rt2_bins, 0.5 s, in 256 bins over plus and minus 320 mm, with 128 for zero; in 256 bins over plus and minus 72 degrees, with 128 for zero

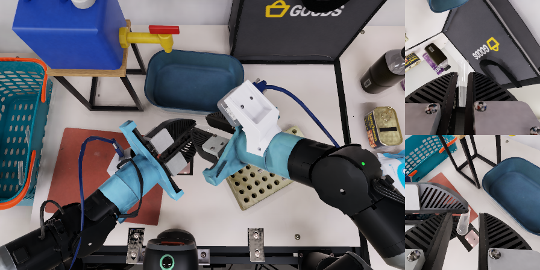R 261 -30 376, 41 67 -62, 72 -66 -23, 29. L 265 -2 353, 72 -66 -23, 62 46 64, 9. Camera 112 -23 849, 28 0 -96, 0 -100 0

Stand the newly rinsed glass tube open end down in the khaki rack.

0 128 128 128 128 128 127 255 127 128 127 129 128 128 255
